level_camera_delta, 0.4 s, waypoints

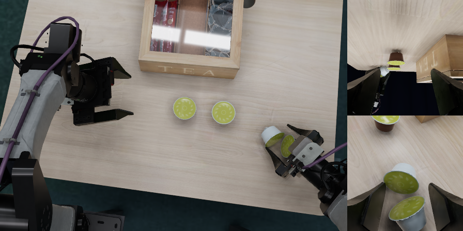R 245 919 130, -65 30 70, 66 -25 71, 68. L -108 864 220, 39 92 3, -7 0 100, 80. Camera 950, 0 98 20, 100 0 0

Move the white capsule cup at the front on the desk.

R500500500500500500442 L431492490503492502501
